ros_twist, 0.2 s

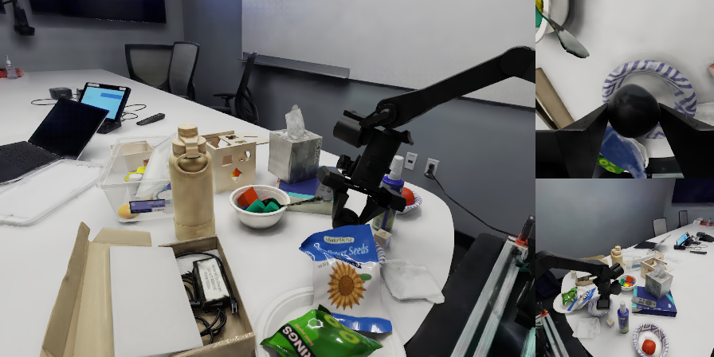R 341 63 92, 12 33 -94, -63 -70 -33, 49. Camera 77 581 445, 63 -65 -43, -70 -71 4

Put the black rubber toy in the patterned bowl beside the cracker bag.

twist: {linear: {x: -0.002, y: 0.002, z: -0.006}, angular: {x: 0.00, y: 0.02, z: 0.01}}
gripper: {position: 0.007}
